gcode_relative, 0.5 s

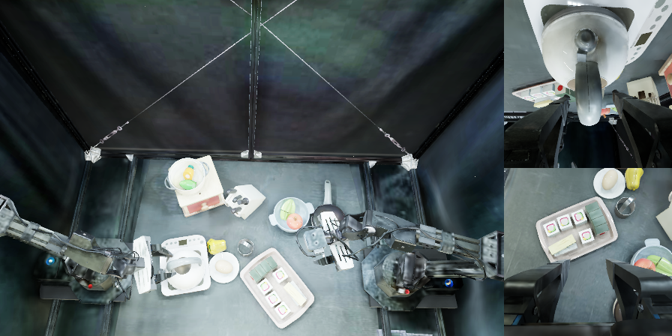R 24 -180 234, -13 47 -87, 96 27 0, 42. L 1 226 138, 15 -55 -82, 96 27 0, 45. Camera -222 1 1247, 44 0 -90, 2 -100 2

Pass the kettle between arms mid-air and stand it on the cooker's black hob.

T1 G91 G1 X0.0 Y0.0 Z0.0 A0.0 B0.0 C0.0 S42.4
T2 G91 G1 X-1.0 Y4.6 Z27.8 A0.0 B0.0 C0.0 S45.2
